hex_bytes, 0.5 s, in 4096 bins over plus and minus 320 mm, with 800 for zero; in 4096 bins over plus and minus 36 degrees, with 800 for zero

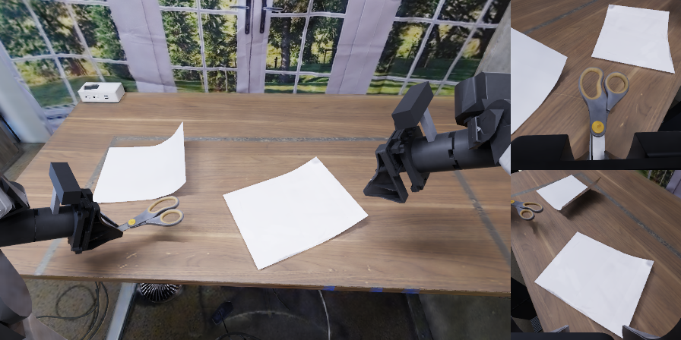R 218 416 363, -64 62 46, 59 1 81, 60. L -299 539 336, 68 53 51, 62 -5 -78, 14. Camera 629, -1 73 69, 100 1 0

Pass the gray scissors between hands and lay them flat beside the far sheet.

8007FF7FF80080080030863F75C8018367FE7D7FFF
